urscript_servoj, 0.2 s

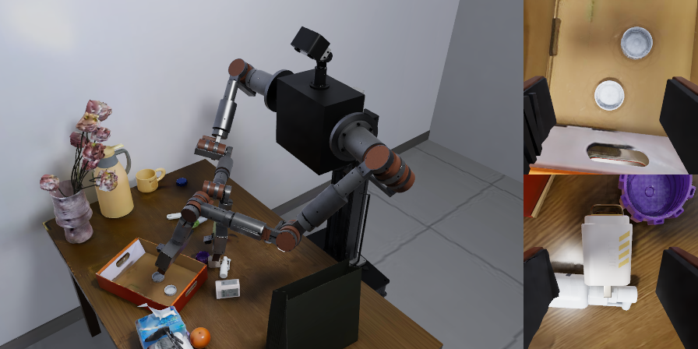R joints -46 110 53 -52 2 95 81, 536 21 69, 17 -9 -98, -47 -88 0, 53. L joints -135 -98 130 -61 -24 75 2, 740 53 143, 25 -33 -91, -81 -59 -1, 57. Torso joints 552. Base. Head 0 50. Camera 1067 1201 1307, -44 -70 -56, -85 53 0
servoj([-0.8029, 1.9186, 0.9312, -0.9152, 0.0423, 1.6629, 1.4053]) # right
rq_move(67) # right
servoj([-2.3641, -1.7087, 2.2719, -1.0615, -0.4263, 1.3153, 0.0369]) # left
rq_move(54) # left
set_torso([0.552])
set_base([0.000, 0.000, 0.0000])
set_head([-0.0001, 0.8706])

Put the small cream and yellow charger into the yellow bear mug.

servoj([-0.7792, 1.9047, 0.8867, -0.8786, 0.0984, 1.6380, 1.4277]) # right
rq_move(71) # right
rq_move(56) # left
set_base([0.000, 0.000, -0.0001])
